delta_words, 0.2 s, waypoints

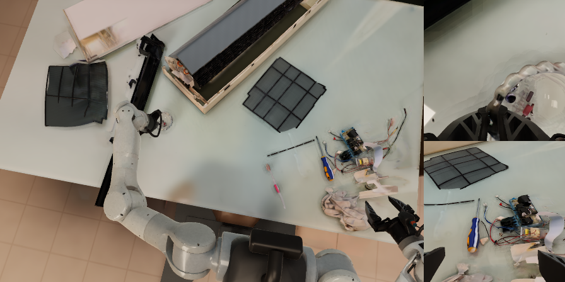R 573 1078 59, -18 59 79, 97 0 23, 80. L -248 1276 396, 20 97 17, 72 -26 65, 5. Camera 1306, 0 97 25, 100 0 0

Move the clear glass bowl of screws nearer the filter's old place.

L left 1 up 24 away 2 tipaway 0 close 5
